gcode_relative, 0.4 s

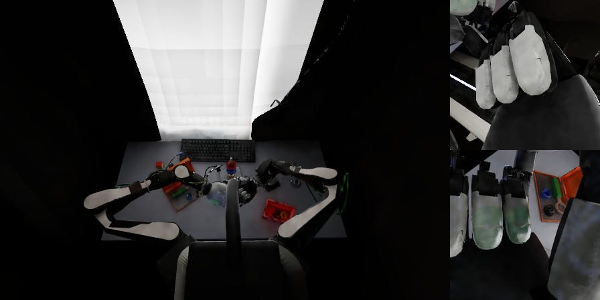R 240 11 223, 0 94 34, 54 -28 79, 49, tips 37 106 77, 40 35 87, 18 74 8, 34 71 -5, 48 69 -18. L 234 16 229, 15 -15 -98, -52 -85 6, 30, tips 29 -97 89, 32 -44 95, 16 -73 20, 28 -76 2, 48 -71 -4. Camera -169 15 1170, 55 1 -83, 2 -100 0

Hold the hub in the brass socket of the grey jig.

T1 G91 G1 X21.7 Y-13.0 Z-19.7 A-0.9 B-2.3 C-0.5 S61.5
T1 M100 (thumb) -0.3 2.3 0.2
T1 M100 (index) -0.2 -2.4 0.5
T2 G91 G1 X0.0 Y0.0 Z0.0 A0.0 B0.0 C0.0 S17.9
